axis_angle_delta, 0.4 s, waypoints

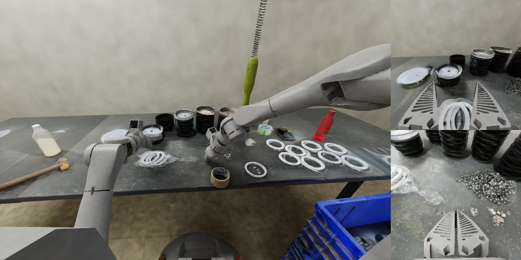R 384 -43 17, 45 21 -87, 42 -91 0, 3. L 436 278 145, 91 0 -42, 0 -100 -1, 118. Base. Camera -233 24 567, 87 0 -50, 0 -100 -1

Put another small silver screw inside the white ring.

right position: -0.2 -0.1 1.1; rotation: -0.53 -0.64 0.55 0.2; gripper: 0.0
left position: 0.0 0.0 0.0; gripper: 11.9
base: 0.0 0.0 0.0
